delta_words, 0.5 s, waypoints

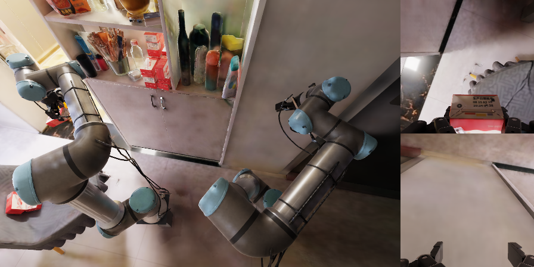R 419 624 559, 0 87 50, -100 -2 3, 87. L -708 694 582, -12 99 -2, 19 0 -98, 61. Camera 1056, 1 83 56, 100 -1 0

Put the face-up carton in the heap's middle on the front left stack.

R open 1 L right 128 up 93 away 62 tipaway 8 cw 44 tipleft 3 close 40
